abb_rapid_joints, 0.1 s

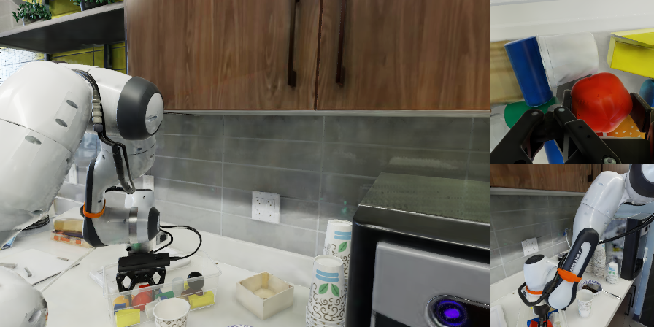R joints 10 32 19 -122 -22 151 -6, 485 295 29, 0 -2 -100, -79 61 -1, 61. Camera -65 -410 559, 84 53 -12, 54 -84 3
MoveAbsJ [10.1,32.1,19.5,-122.3,-22.2,150.7,-6.5], vmax, fine, tool0;
g_MoveTo 60.8;

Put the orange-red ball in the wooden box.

MoveAbsJ [10.1,32.2,19.4,-122.3,-22.3,150.8,-6.4], vmax, fine, tool0;
g_MoveTo 19.8;
